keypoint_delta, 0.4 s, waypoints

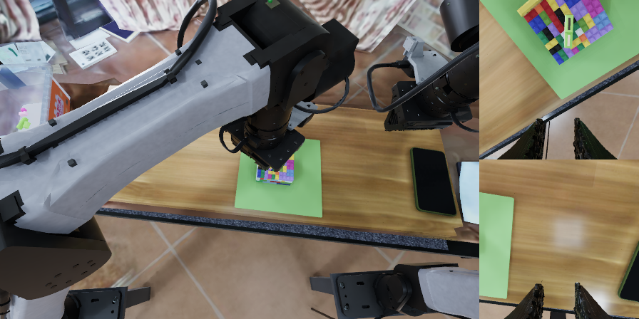R 296 377 244, 0 99 16, 100 0 4, 24. L 47 392 184, 4 100 4, 74 0 -67, 23. Camera 550, 3 91 41, 100 -3 0

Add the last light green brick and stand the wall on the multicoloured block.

R500500500 L491482492505500499498500505
